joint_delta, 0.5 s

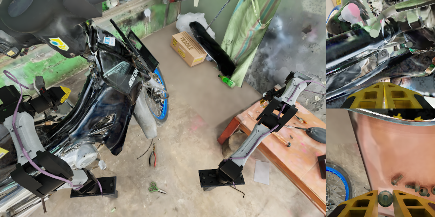R joints -47 148 142 -89 -16 17, 357 -623 58, 14 25 -96, -88 -40 -23, 15. L joints 35 79 78 -51 76 -17, 325 343 337, 68 -71 -19, -15 -39 91, 0. Camera -139 -36 908, 52 -2 -85, -7 -100 -2

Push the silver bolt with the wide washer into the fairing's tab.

R500507509497496500485
